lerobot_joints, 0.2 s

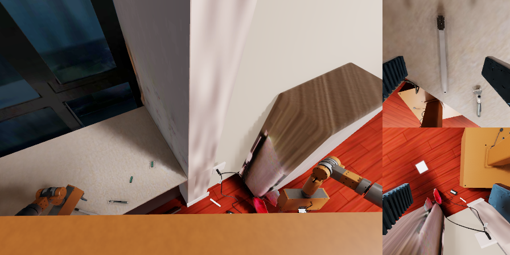R joints 126 -42 -153 -87 65 84 -147, 225 -432 253, -25 0 -97, -1 100 0, 88. L joints -86 -67 101 -57 -28 50 -69, 292 608 79, 3 0 -100, 96 -29 3, 88. Torso joints 425. Base. Camera 60 1 1115, 59 0 -81, -1 -100 -1
{"right_j1.pos": 125.5, "right_j2.pos": -41.7, "right_j3.pos": -153.1, "right_j4.pos": -87.2, "right_j5.pos": 64.6, "right_j6.pos": 83.9, "right_j7.pos": -146.5, "right_grip.pos": 100, "left_j1.pos": -86.1, "left_j2.pos": -67.1, "left_j3.pos": 101.2, "left_j4.pos": -57.1, "left_j5.pos": -27.9, "left_j6.pos": 50.0, "left_j7.pos": -68.7, "left_grip.pos": 100, "t1.pos": 425.0, "forward.pos": 0.0, "left.pos": 0.0, "turn_left.pos": 0.0}

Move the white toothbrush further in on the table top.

{"right_j1.pos": 125.5, "right_j2.pos": -41.7, "right_j3.pos": -153.1, "right_j4.pos": -87.2, "right_j5.pos": 64.6, "right_j6.pos": 83.9, "right_j7.pos": -146.5, "right_grip.pos": 100, "left_j1.pos": -87.4, "left_j2.pos": -66.4, "left_j3.pos": 100.9, "left_j4.pos": -53.9, "left_j5.pos": -30.1, "left_j6.pos": 50.7, "left_j7.pos": -69.2, "left_grip.pos": 100, "t1.pos": 425.0, "forward.pos": -0.1, "left.pos": 0.0, "turn_left.pos": 0.0}
